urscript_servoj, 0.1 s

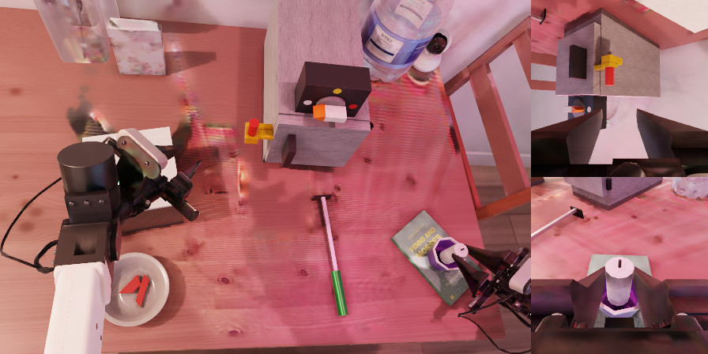R joints -30 81 23 12 -57 -43, 306 -312 82, 74 53 -41, 59 -81 1, 29. L joints 4 90 68 -12 42 25, 439 214 232, 65 -63 -43, 70 72 -1, 36. Camera 147 201 847, 38 -16 -91, -6 -99 15
servoj([-0.5308, 1.4188, 0.4027, 0.2032, -0.9872, -0.7494]) # right
rq_move(172) # right
servoj([0.0670, 1.5635, 1.1802, -0.2051, 0.7415, 0.4302]) # left
rq_move(151) # left

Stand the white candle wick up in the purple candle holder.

servoj([-0.5286, 1.4896, 0.3764, 0.3207, -1.0076, -0.7521]) # right
rq_move(201) # right
